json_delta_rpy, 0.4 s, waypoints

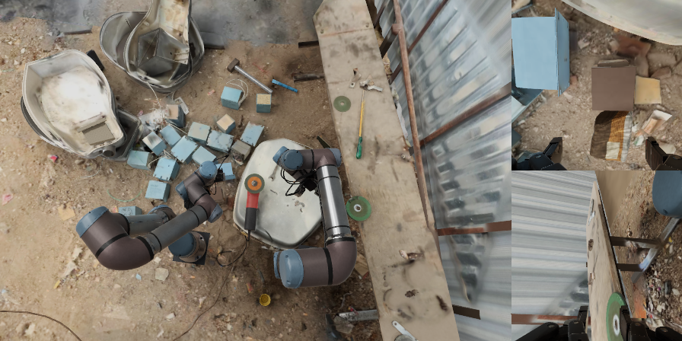R 236 -327 370, -50 -84 -21, 9 18 -98, 36. L 301 286 66, -3 21 -98, -96 -27 -3, 87. Camera -58 -27 1615, 30 4 -95, 13 -99 0

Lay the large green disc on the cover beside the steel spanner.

{"right": {"position": {"x": 15.3, "y": 8.9, "z": -25.2}, "rotation": {"roll": -10.9, "pitch": 5.6, "yaw": 12.0}, "grip": 0.41}, "left": {"position": {"x": 0.0, "y": 0.0, "z": 0.1}, "rotation": {"roll": 0.1, "pitch": 0.0, "yaw": 0.0}}}
